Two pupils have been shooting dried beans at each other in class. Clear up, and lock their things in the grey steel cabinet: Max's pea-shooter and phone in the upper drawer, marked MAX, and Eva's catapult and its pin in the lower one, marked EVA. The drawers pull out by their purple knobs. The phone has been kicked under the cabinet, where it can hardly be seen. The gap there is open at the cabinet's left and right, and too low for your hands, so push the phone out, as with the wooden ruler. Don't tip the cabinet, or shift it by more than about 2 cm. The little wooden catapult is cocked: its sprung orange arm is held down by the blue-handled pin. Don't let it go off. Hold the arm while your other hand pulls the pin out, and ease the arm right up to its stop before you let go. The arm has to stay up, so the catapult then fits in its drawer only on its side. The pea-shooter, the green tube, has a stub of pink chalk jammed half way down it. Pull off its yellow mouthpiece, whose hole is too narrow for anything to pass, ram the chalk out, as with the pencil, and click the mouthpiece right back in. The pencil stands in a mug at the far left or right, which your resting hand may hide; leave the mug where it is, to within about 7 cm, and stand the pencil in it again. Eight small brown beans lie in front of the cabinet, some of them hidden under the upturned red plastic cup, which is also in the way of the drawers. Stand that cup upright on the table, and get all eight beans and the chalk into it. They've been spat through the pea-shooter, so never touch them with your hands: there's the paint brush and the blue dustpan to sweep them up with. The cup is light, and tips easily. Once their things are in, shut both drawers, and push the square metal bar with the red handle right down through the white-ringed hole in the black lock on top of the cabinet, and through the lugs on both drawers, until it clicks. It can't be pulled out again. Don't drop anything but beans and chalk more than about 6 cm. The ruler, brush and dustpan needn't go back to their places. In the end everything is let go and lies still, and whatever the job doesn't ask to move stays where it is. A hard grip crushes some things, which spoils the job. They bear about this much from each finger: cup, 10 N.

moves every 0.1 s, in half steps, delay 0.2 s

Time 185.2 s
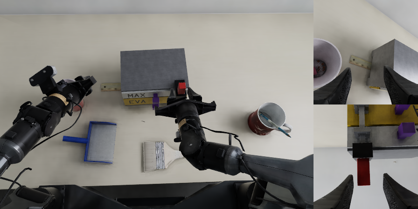C569 R518664322493550586400500491045 L444667330516569570580449532050

R506472496 L487510506489492500500
R503472497 L494506504494496498500
R503470497 L496504505
R503472497 L496504505
R503474499 L498504506
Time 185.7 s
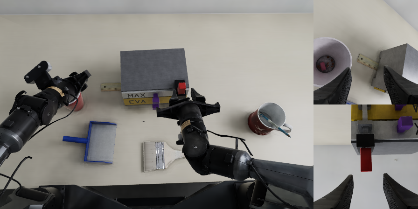C569 R519659321494550586400501492045 L441668331513574566578452539050

R503474499 L499502504
R503474499
R504480499
R504486501
R504490501
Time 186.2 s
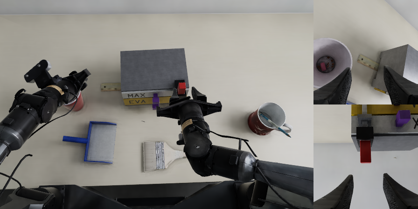C569 R519655320494550586400501493045 L441668332513575565578452540050

R501490503
R501490503
R501490503
R502494501
R502496501
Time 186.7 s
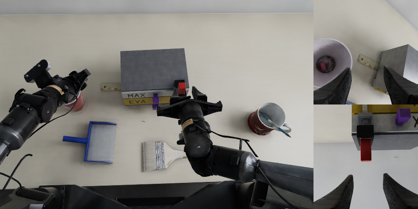C569 R520655320494550587400501493045 L441668332513575565578452540050

hold
hold
hold
hold
hold
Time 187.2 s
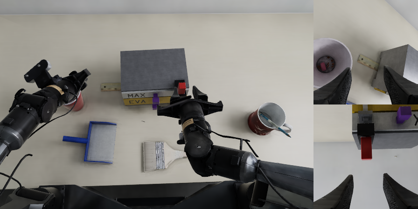C569 R520654320495549587400501493045 L441668332513575565578452540050

hold
hold
hold
hold
hold
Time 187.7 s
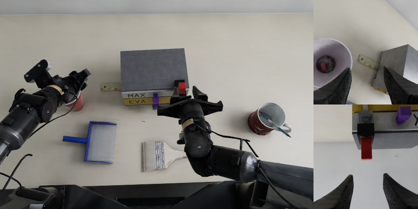C569 R520654320495549587400501493045 L441668332513575565578452540050

hold
hold
hold
hold
hold
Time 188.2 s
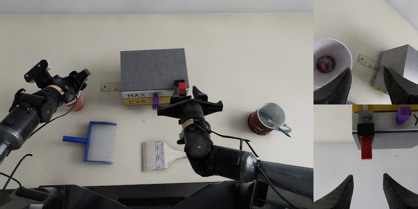C569 R520654320495549587400501493045 L441668332513575565578452540050

done
